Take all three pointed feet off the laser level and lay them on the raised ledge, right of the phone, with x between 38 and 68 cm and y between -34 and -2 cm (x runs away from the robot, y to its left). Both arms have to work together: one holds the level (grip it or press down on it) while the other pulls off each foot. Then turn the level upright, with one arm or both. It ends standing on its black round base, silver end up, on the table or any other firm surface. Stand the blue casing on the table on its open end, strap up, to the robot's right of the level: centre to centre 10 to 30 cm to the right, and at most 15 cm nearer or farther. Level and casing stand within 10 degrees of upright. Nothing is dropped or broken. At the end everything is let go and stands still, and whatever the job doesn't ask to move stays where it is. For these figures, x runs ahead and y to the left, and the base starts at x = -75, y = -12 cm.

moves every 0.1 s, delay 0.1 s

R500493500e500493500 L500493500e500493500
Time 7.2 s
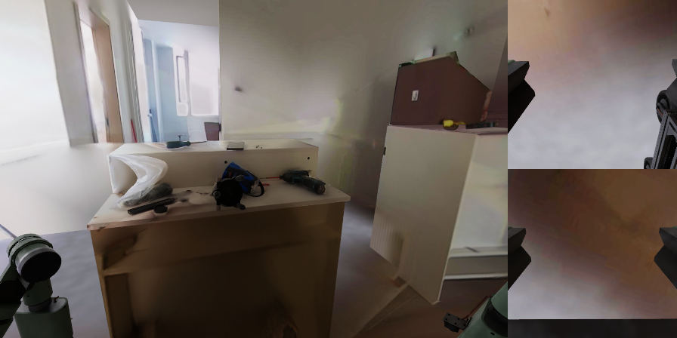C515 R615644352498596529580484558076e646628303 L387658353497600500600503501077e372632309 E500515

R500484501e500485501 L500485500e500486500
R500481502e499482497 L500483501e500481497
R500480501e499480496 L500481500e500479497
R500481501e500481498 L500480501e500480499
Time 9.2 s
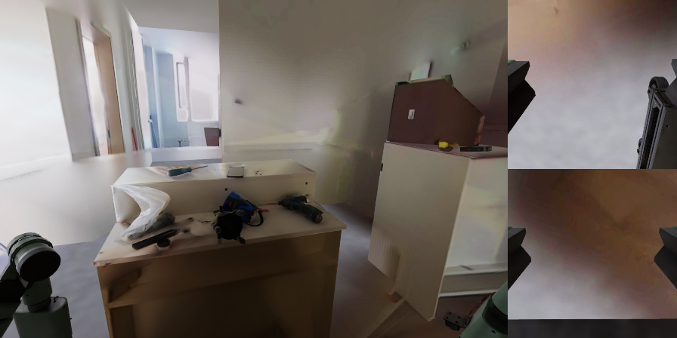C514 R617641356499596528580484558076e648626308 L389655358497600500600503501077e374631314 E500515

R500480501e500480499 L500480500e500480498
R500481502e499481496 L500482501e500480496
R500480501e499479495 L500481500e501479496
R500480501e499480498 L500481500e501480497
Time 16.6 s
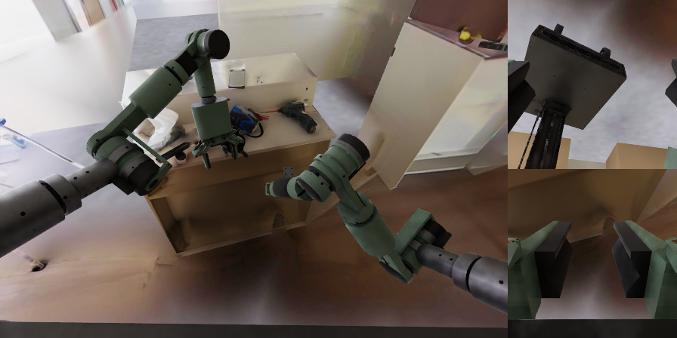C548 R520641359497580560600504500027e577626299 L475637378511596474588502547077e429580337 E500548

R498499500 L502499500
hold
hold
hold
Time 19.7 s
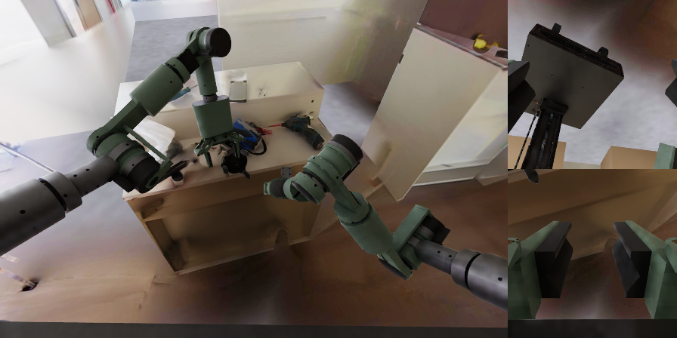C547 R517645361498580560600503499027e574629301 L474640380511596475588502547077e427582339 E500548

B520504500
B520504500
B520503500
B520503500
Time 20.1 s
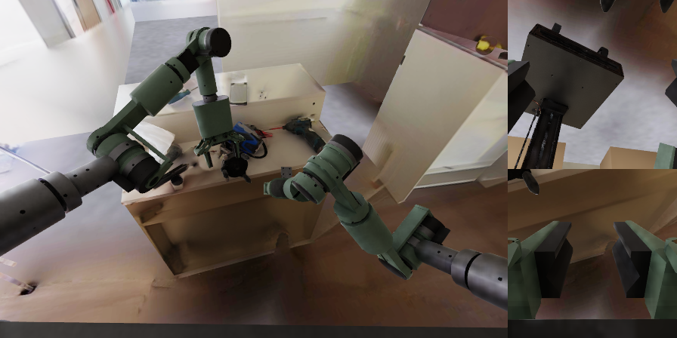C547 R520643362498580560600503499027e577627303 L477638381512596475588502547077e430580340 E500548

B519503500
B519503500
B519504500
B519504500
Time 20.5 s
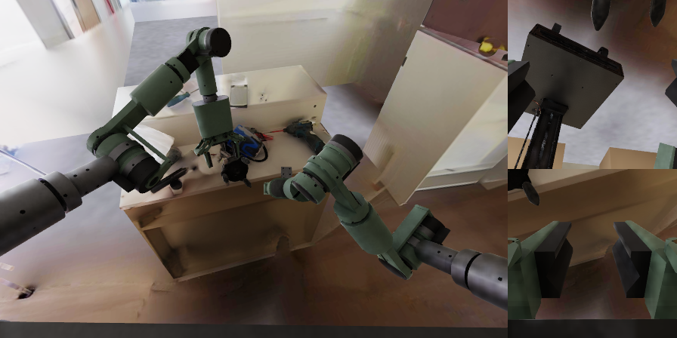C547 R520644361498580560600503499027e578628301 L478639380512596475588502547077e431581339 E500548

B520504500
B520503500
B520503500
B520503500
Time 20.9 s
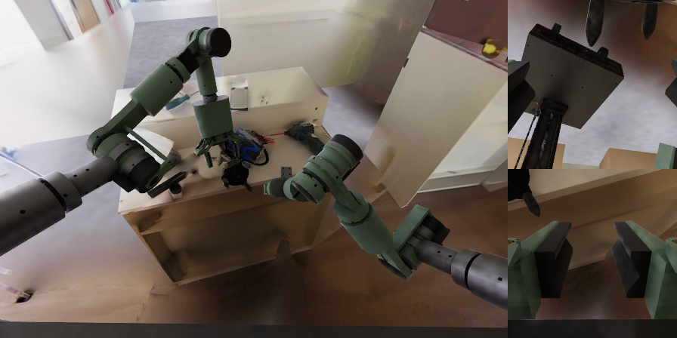C548 R519645359498580560600503499027e577629300 L477639379512596475588502547077e430582337 E500548

B520503500
B519503500
B519503500
B519503500
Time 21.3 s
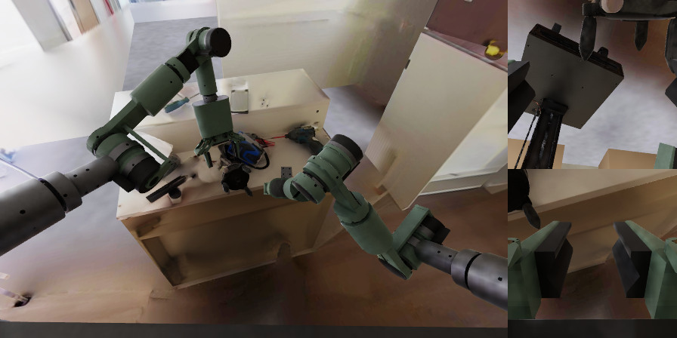C548 R519644360498580560600503499027e576628300 L476638379512596475588502547077e429581338 E500548

B520504500
B520504500
B520504500
B520503500
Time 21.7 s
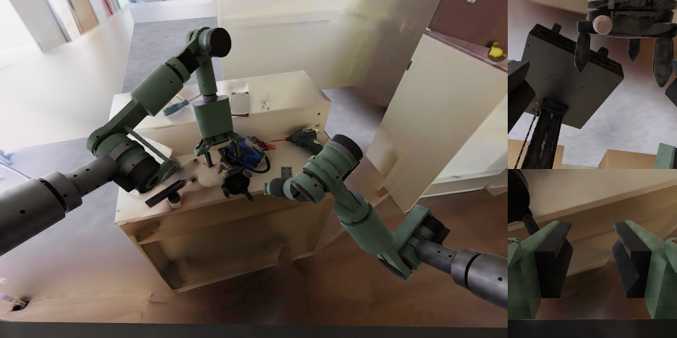C547 R515638359498580560600503499027e573623300 L472633379512596475588502547077e425575337 E500548

B519503500
B519503500
B519503500
B520504500
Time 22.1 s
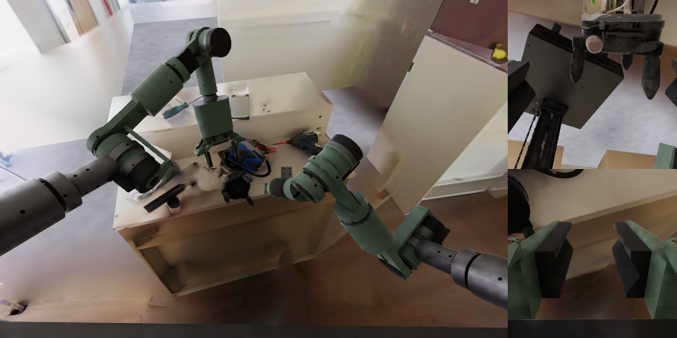C548 R519643360497580560600503500027e577628301 L476638379512596475588502548077e429581337 E500548

B520504500
B520504500
B520503500
B520503500
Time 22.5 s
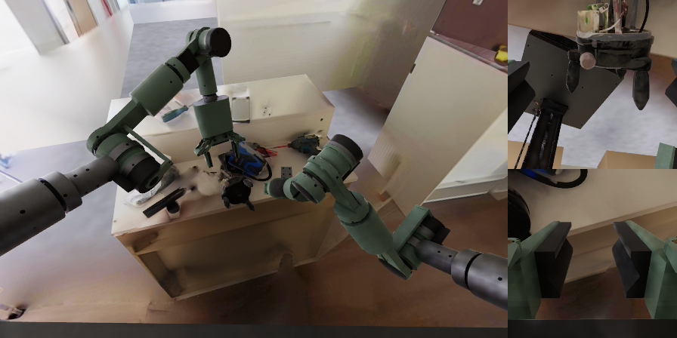C548 R518643360498580560600503500027e576628301 L476638379512596475588502548077e429581338 E500548

B519503500
B519503500
B519503500
B519503500
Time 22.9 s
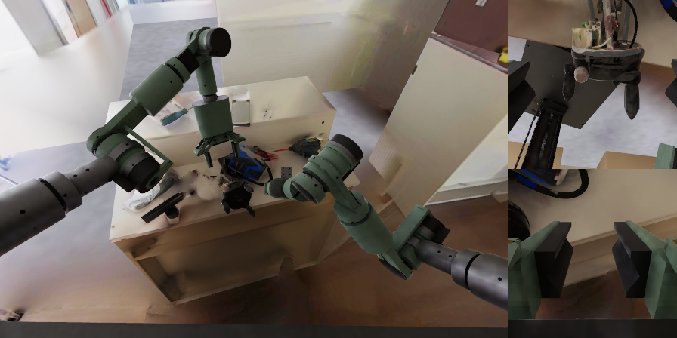C548 R520643361498580560600503499027e577627301 L478637380511596475588502547077e430580339 E500548

B520504500
B520504500
B520504500
B520503500
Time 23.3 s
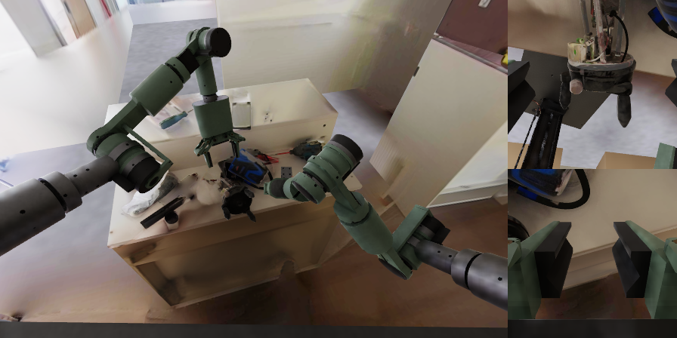C548 R520643362497580560600503500027e578627303 L478638381512596475588502548077e431580340 E500548

B520503500
B514503500
B509502500
B505502500
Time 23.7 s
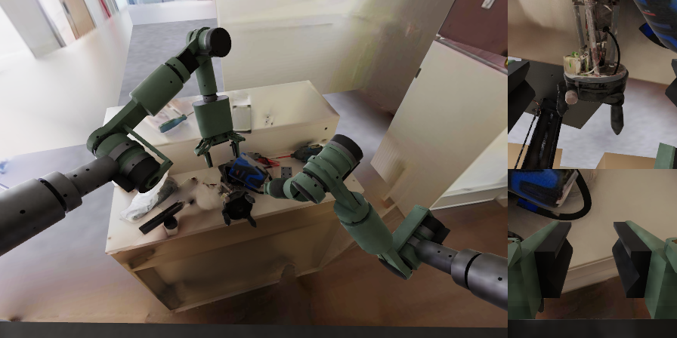C548 R514646360498580560600503499027e572630300 L471640380512596475588502547077e424583338 E500548

hold
hold
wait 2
R499503503
R499505505
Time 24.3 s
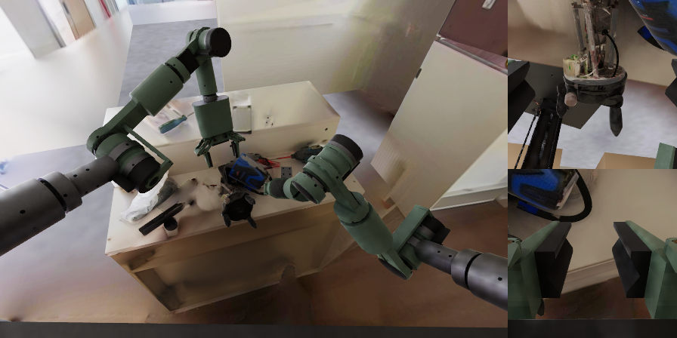C548 R520644360498580560600503499027e578628301 L478639379512596475588502548077e431581338 E500548

R498510509500499500500
R498514513e512499507
R498519518e514499508
R497522522500499500500
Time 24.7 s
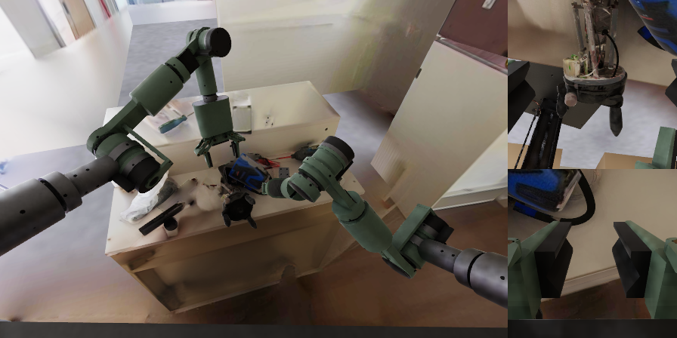C548 R519649365497580560600504500027e581629302 L478639379512596475588502548077e431581338 E500548

R497520518
R498517515499499500500
R499511511
R500507507
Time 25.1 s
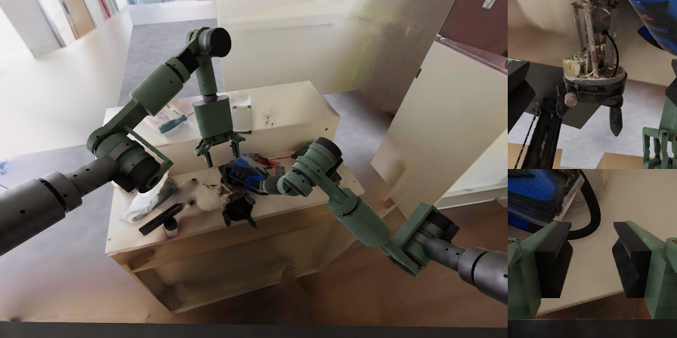C548 R518657372496580560600504501027e584629303 L478639379512596475588502548077e431581338 E500548

R499504503e505497505
Re504497505
hold
hold
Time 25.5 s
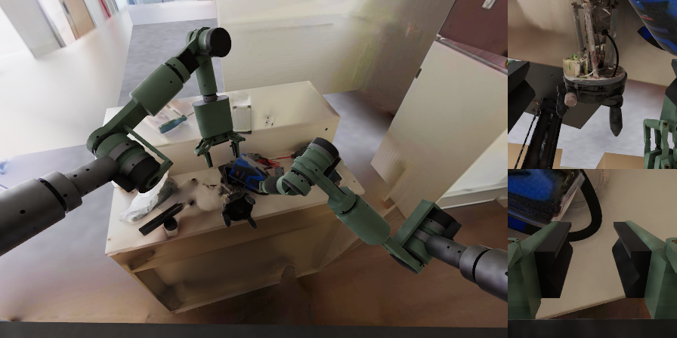C548 R518659373496580560600504502027e585629304 L478639379512596475588502548077e431581338 E500548

hold
R500502502
R500505505
R500510509
R501515512
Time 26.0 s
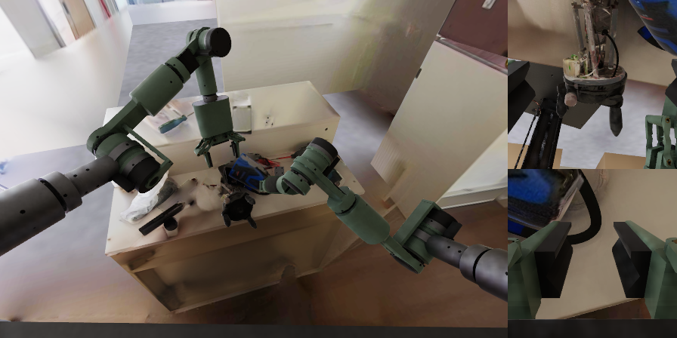C548 R518660375496580560600504502027e586629304 L478639379512596475588502548077e431581338 E500548

R501516512
R500516511
R500513510
R500511508e504497505
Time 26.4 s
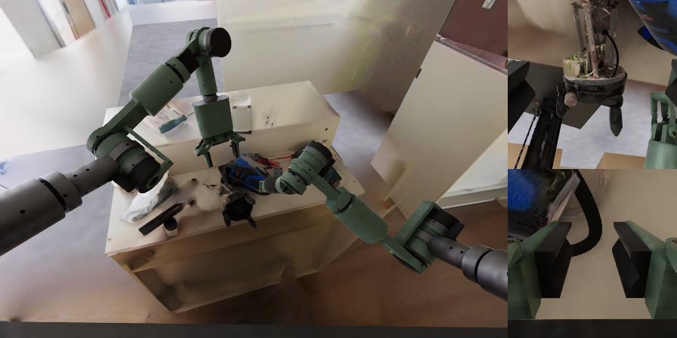C548 R518666380496580560600504502027e587629304 L478639379512596475588502548077e431581338 E500548

R500510508e504496506
R500510508
R500509508
R500508507
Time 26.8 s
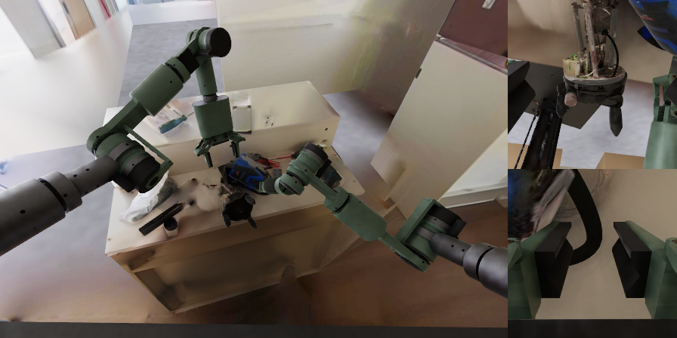C548 R518671383496580560600504502027e589629305 L478639379512596475588502548077e431581338 E500548

R500506505
R499504503
R500502501500500500472
R500500500500500500472
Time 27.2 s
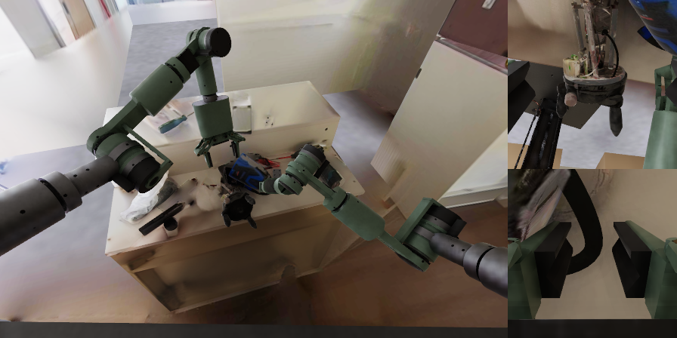C548 R518674385496580560600504502022e589629305 L478639379512596475588502548077e431581338 E500548

R500499500500500500483
R500499500500500500484
R500500500500500500484
R500500500500500500484
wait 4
R502497501501498498490
R505495502503497496490
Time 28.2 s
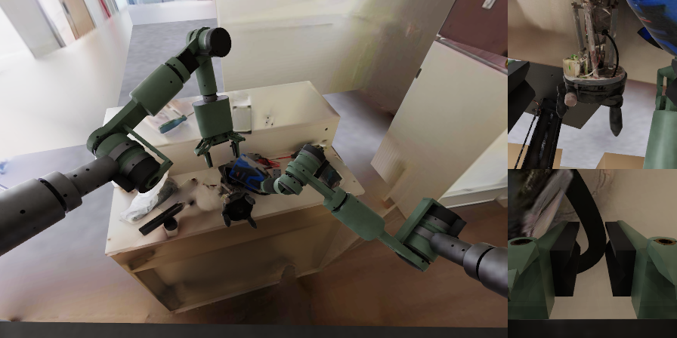C548 R518674385496580560600504502017e589629305 L478639379512596475588502548077e431581338 E500548

R510491504506494491490
R513488506509491488490
R515484508512487485490
R517482509514486483490
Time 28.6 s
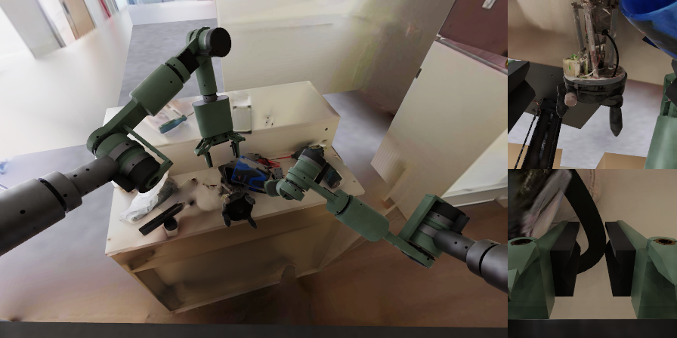C548 R522670387499574567599489513016e593628307 L478639379512596475588502548077e431581338 E500548

R517479510515486482490
R515478510515485482490
R513475509515486483490
R511472508515486483490
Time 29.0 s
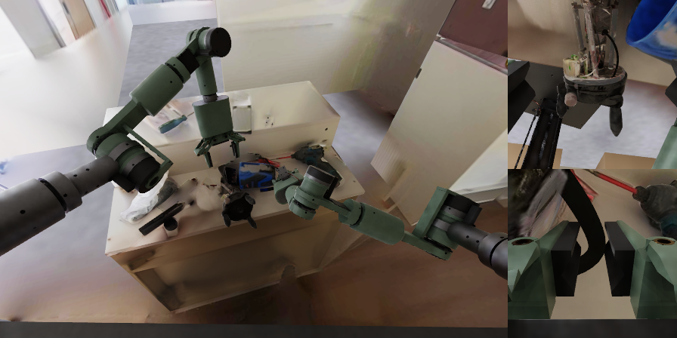C548 R528661390501558581586458529016e603626311 L478639379512596475588502548077e431581338 E500548

R508471508515486483490
R507472508515486483490
R505473506514485483490e525498498
R503473505514485482490e526502493
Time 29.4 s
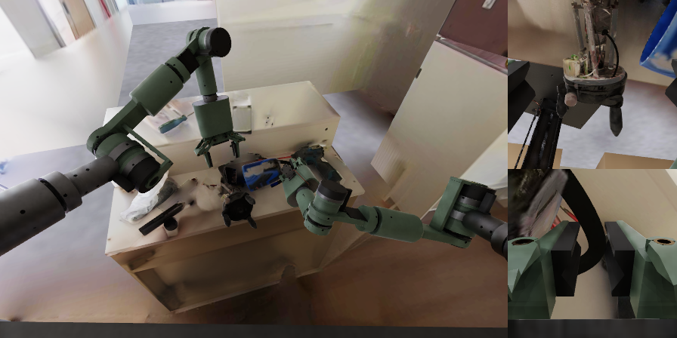C548 R531650393494540592564431534016e613622315 L478639379512596475588502548077e431581338 E500548

R502476503515486483490
R500478502515486484490
R498479501515486483490e527497495
R497481500515486483490e528500490
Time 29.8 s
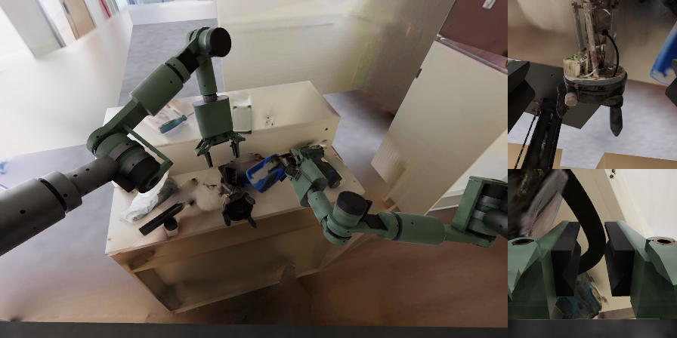C548 R531639394480521596530408526016e626620315 L478639379512596475588502548077e431581338 E500548

R495485497514486483490
R494486497514485482490
R493488496514485483490e528494493
R493490495515485483490e527498487
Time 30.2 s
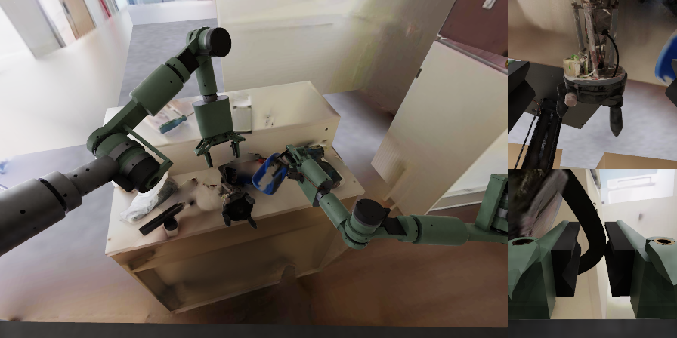C548 R528634393464510593504401512016e635617314 L478639379512596475588502548077e431581338 E500548

R492497492514486483490
R491499492514486482490
R489500491515485483490e521492495
R490501491515485483490e520496490
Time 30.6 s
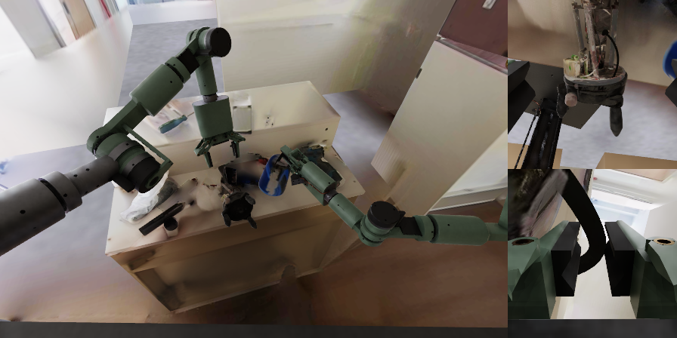C548 R524633389446503584478403489016e645613312 L478639379512596475588502548077e431581338 E500548

R492505490512488485490
R494504492510490487490
R495503494507492491490e508500493
R497502497505495495490e506508486
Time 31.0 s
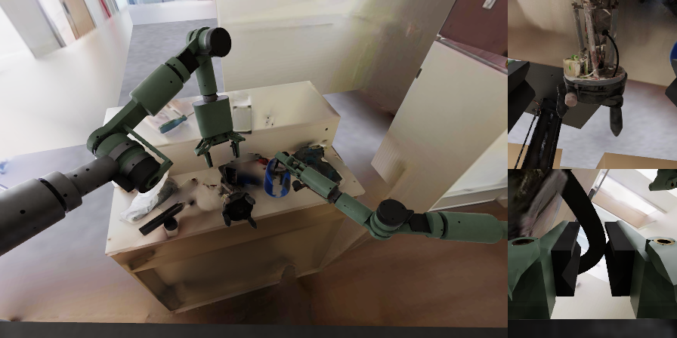C548 R519635385431503573461414467016e651611310 L477639379512596475588502548077e431581338 E500548

R500502499502498498490
hold
hold
hold
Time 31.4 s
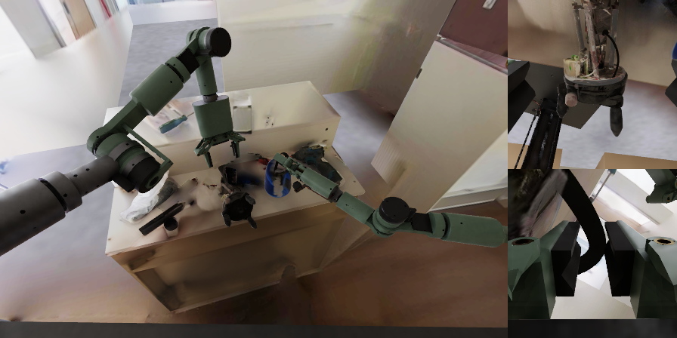C548 R519636385430503571460415465016e652613307 L478639379512596475588502547077e431582338 E500548

hold
R501502501499500502490 L501504499
R503504501498500504490 L501508498
R504507501498500504490e499520475 L502516496
R503509501498500504490e497524470 L503523494
R503509501 L503526492
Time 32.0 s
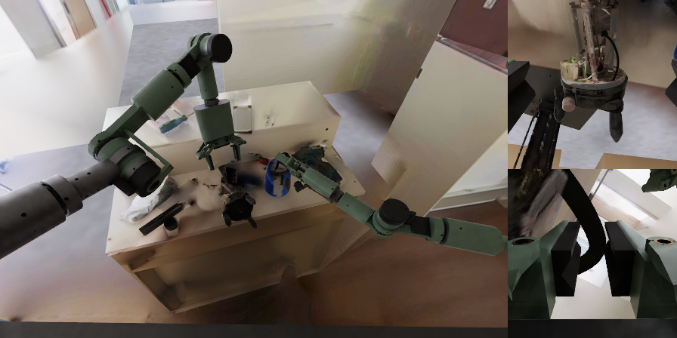C548 R521637385430501571465413466016e652617302 L479643378512596475588501548077e431584337 E500548

R501506500 L503526492
R500502500 L502519494e493508498
Re498508488 L501513496e492503501
R501500500500500499514e498508488 L499506499
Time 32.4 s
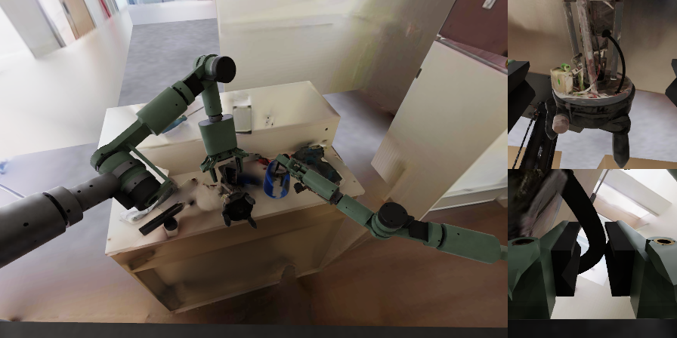C548 R521638386430500571466412467016e651620298 L480652375512596475588501547077e430590334 E500548

R501502499500501500514
R500501500500500500512
R500500500500500500505e501499501
hold
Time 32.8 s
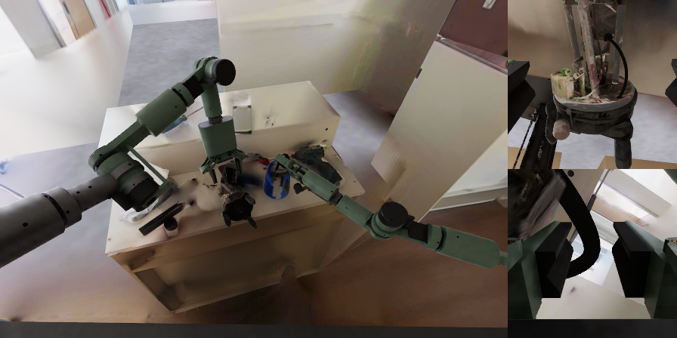C548 R521639385430500572466412467027e650622295 L480653375512596475588501547077e429590335 E500548

hold
hold
hold
hold
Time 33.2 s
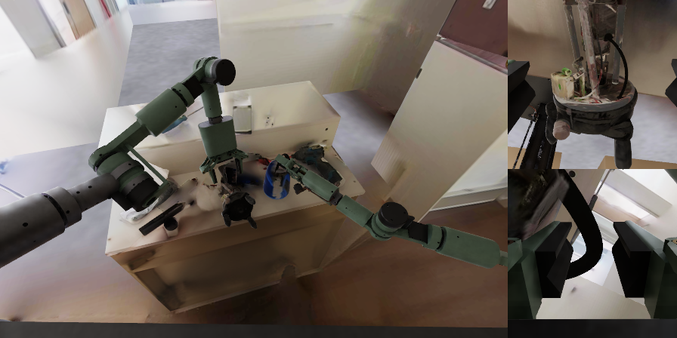C548 R521639385430500572466412467027e651622295 L480653375512596475588501547077e429590334 E500548

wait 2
R501499499 L501504499
R503499499 L501509498
R508499496 L501517496
R512499492 L501524494500499501500
R518498486 L502529493
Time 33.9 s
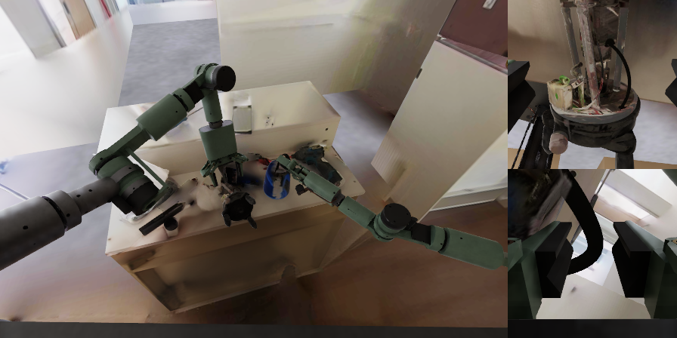C548 R523639384430501572465412467027e653622294 L480658375512596475588501548077e428592333 E500548

R522498481e520499476 L503530493e495510495
R520498479497502501500e517499476 L503527493e494507497
R516499478494503503500 L502523494
R508498480490506506500 L501518495
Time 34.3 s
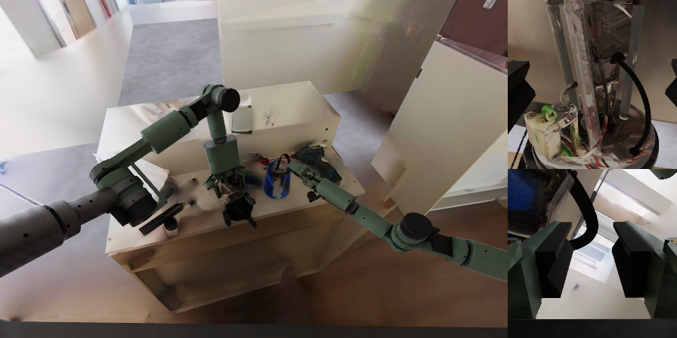C548 R530638376431501573466411470027e659621286 L482670372512596475588502548077e427597331 E500548

R502498482487509508500 L501514495
R494498482483511511500 L501508497
R489498483480513512500 L501505498
R487498483480513513500 L500502500500500500460e496496504
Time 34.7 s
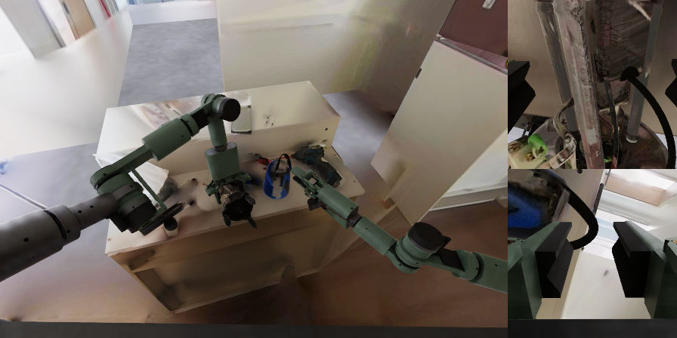C548 R530637368444511582478403498027e653626282 L482675371512596475587502548077e427599330 E500548

R487498483480513513500e457529483 L500501500499500500460e494495505
R488499483480514513500e450530480 L499500501500500500460
R487498482479514513500 L500499500500500500460
R487498484480513513500 L500499500500500500460
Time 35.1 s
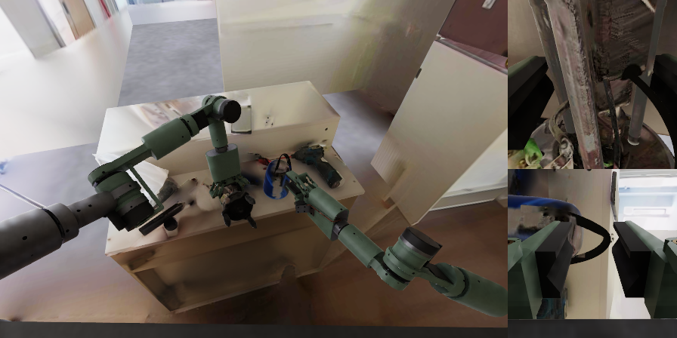C548 R525637362459527587499404529027e634637277 L482676370512596474588502548058e426598330 E500548

R486498487480513513500 L500500500500500500460
R486501490480513512505e434515480
R485501491480513513505e432510480 Le495496504
R485502493480514513506 Le494495504
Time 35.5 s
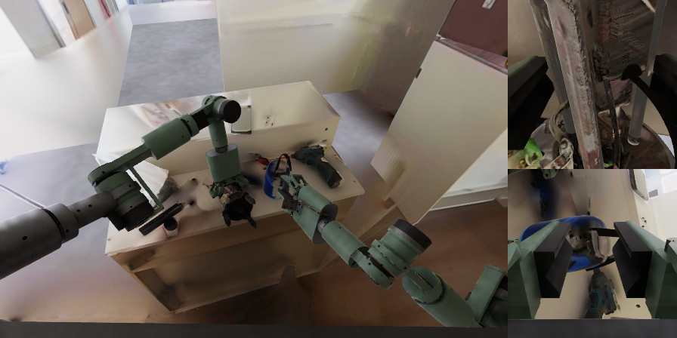C548 R521636358468542585521416550029e611643272 L482676370512596474588502548058e426598331 E500548

R485502494480514513500
R485501495480513513500
R485502495480513512500e451488513
R484501495480513513505e459485522
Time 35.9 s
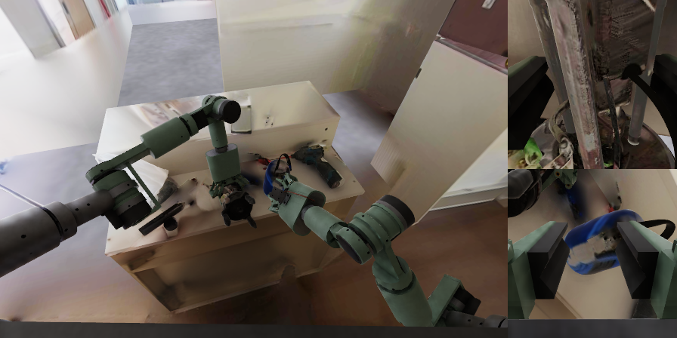C548 R514639355475564573550444566032e583641270 L482676370511596475588502548058e425597331 E500548

R485500496481513512505
R485501495481513512506
R484501494481513512500e472482520 Le494495504
R485501495480513512500e480482527 Le494494505
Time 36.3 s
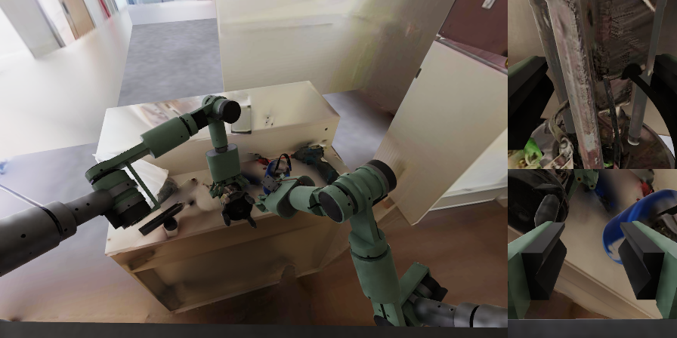C548 R509640353475576560569471566036e569636275 L482676370511596475588502548058e424597332 E500548

R487500497481513512500
R488500497484512511500
R488501496485509509500e493489517
R492501497490506506500e504493523
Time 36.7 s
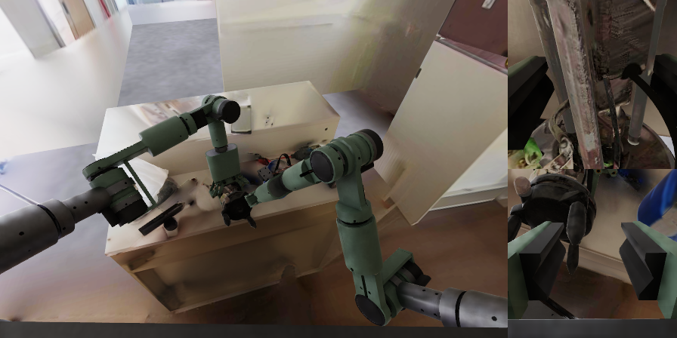C548 R503640352471586543583500555037e560630282 L482676370511596475588502548058e423596332 E500548

R497499500494504503500
R499500500497502502500
Re504499505
Re504500505
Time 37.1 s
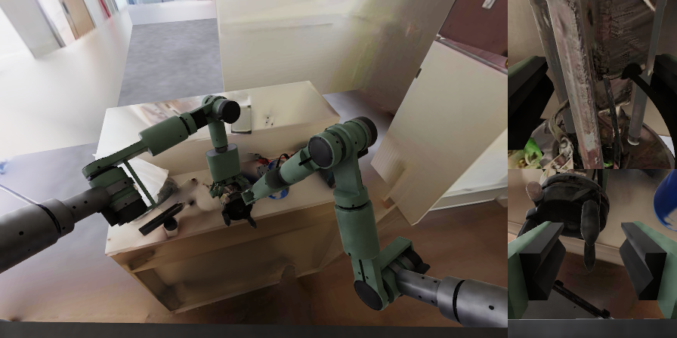C548 R502641351469588537586509551037e561628287 L482676370512596475588502548058e423596333 E500548

hold
hold
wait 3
R498502502
R497505503
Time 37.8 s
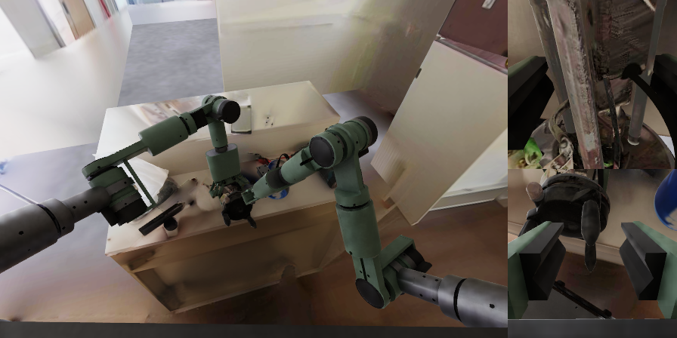C548 R502641352469588537586509550037e562628288 L482676370512596475588502548058e423596333 E500548

R495511506e516502513
R493515508500499500500e521502517
R494516510
R494517510
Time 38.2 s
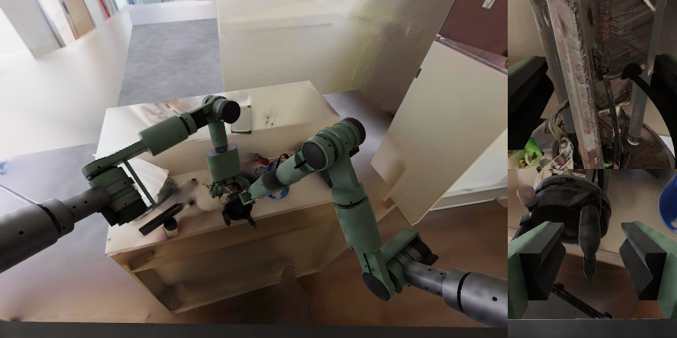C548 R500646355469587537586509551037e567629292 L482676370512596475588502548058e423596333 E500548

R494514507e516500512
R496511504e519499517
R500506504
R499504503
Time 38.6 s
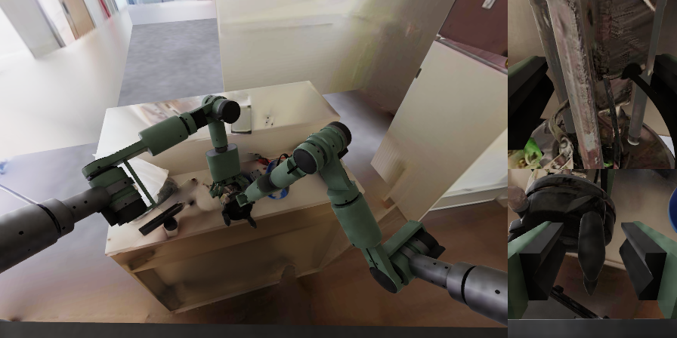C548 R498651357469588537586509551037e572629295 L482676370512596475588502548058e423596333 E500548

R499502501501499500462
R500500500500499500462e506498507
R500500500500500500473e505498508
R500499501500500500484
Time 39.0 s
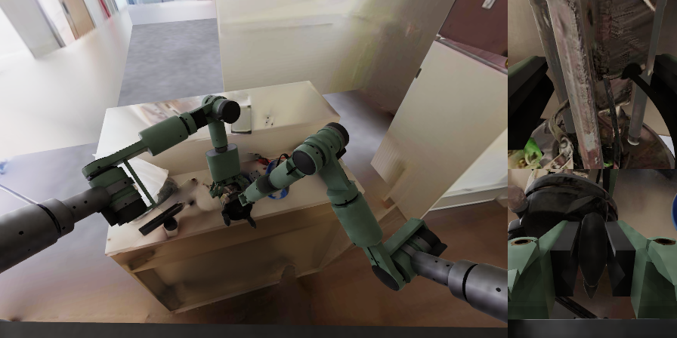C548 R497652357468587537585509552016e573629296 L482676370511596475588502548058e423596333 E500548

R500500500500500500484
R500500500500500500484
R501499498
R502498497
R505496493
R507494490e512498511
